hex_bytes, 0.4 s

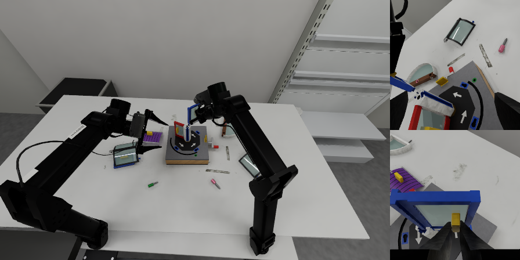R 33 503 507, -43 71 56, 79 1 61, 8. L -114 500 386, 90 42 9, -19 58 -79, 87. Camera 739, 3 77 64, 100 -3 0

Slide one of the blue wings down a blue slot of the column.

7B57FA83E8058047E9FFF7977D469692B76D4CC002
